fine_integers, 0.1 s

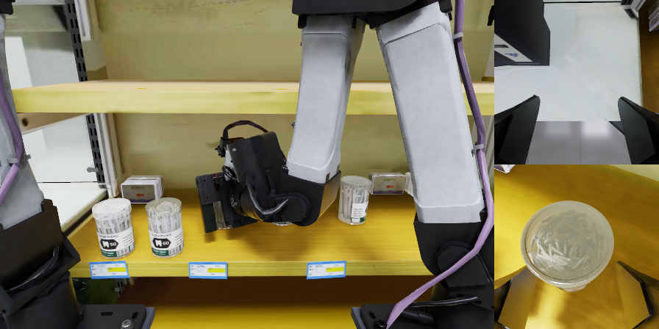R 278 48 29, 85 42 -31, 45 -89 2, 87. L 189 505 230, 83 0 -56, 0 -100 0, 87. Camera -247 5 298, 95 0 -30, 0 -100 -1
27820,4769,2885,-22835,-5549,-16674,8659,18933,50498,22974,27747,6,14637,8700

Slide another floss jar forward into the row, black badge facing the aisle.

29219,5856,2663,-22821,-5299,-16917,8700,18940,50484,23000,27739,3,14646,8700
